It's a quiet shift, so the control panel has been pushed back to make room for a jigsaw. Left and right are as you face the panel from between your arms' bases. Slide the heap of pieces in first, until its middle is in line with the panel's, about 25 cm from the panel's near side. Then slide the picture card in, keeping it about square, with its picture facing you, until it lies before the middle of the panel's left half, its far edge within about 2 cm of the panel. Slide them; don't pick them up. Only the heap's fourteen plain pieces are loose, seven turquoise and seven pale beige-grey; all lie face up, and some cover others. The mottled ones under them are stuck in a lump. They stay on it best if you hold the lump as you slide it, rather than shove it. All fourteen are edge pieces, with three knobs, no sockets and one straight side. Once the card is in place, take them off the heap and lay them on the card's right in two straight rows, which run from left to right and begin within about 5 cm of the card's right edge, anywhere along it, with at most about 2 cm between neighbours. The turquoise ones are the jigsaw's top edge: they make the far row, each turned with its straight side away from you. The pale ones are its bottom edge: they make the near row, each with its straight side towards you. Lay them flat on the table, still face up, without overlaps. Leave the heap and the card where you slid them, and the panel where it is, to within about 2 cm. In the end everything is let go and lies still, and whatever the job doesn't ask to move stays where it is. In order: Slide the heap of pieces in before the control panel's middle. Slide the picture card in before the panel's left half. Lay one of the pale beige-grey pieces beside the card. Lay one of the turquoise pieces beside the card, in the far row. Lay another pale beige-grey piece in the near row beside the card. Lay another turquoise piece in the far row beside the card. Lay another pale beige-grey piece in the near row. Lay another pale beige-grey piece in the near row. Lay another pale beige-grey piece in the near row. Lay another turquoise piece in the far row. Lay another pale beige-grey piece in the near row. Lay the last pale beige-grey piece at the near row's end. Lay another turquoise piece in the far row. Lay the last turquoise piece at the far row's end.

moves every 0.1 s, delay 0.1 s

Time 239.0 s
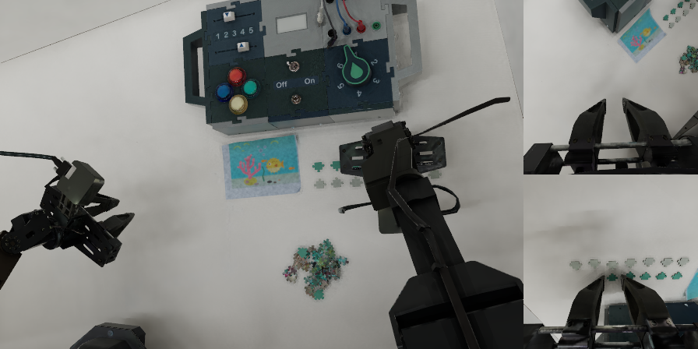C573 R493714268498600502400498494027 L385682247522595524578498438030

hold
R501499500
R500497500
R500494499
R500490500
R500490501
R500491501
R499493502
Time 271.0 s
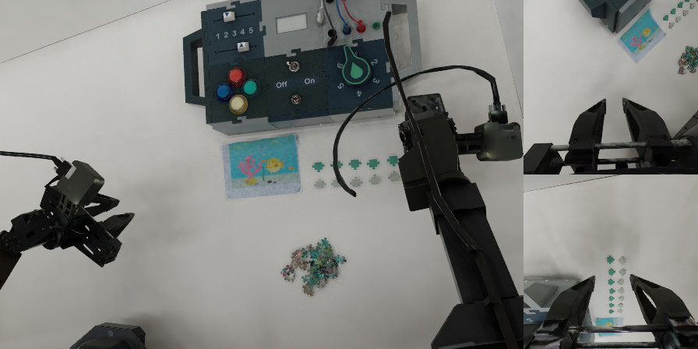C573 R502701267500600500506500400064 L385682247522595524578498438030

R461489486
R460490485
R460490487
R464491489
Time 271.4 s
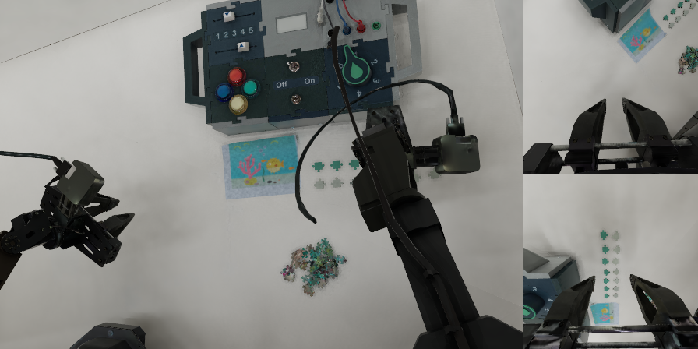C573 R489697262500600499506499400064 L385682247522595524578498438030

R468492493
R474493495
R483494498
R485495499
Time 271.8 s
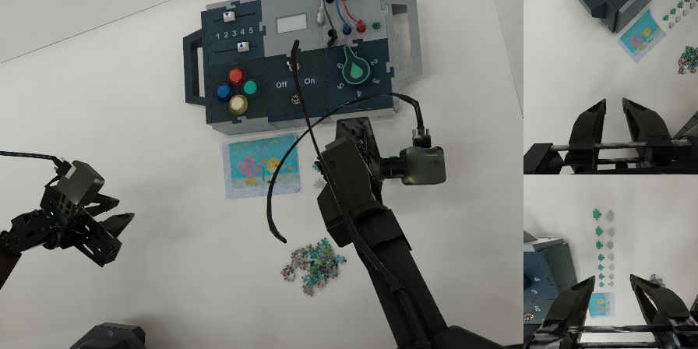C573 R481695259500600498507498400064 L385682247522595524578498438030

R485496499
R485495499
R485496499
R486496499
